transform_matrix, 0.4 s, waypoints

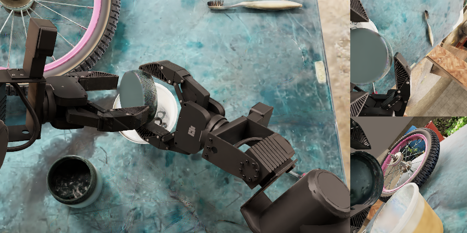R 416 17 152, 67 67 -31, -66 34 -67, 91. L 410 9 156, 9 -85 -53, -75 -41 52, 108. Camera 149 -30 871, 29 -1 -96, -18 -98 -4
right matrix: 0.346 -0.657 0.670 0.416 -0.654 0.343 0.674 0.017 -0.672 -0.671 -0.311 0.152; gripper: 0.091
left matrix: 0.653 -0.752 0.092 0.410 -0.347 -0.405 -0.846 0.009 0.673 0.520 -0.525 0.156; gripper: 0.108

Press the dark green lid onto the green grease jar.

right matrix: 0.347 -0.657 0.670 0.417 -0.655 0.341 0.674 0.017 -0.671 -0.673 -0.312 0.152; gripper: 0.084
left matrix: 0.654 -0.751 0.096 0.411 -0.347 -0.409 -0.844 0.007 0.673 0.518 -0.528 0.154; gripper: 0.102
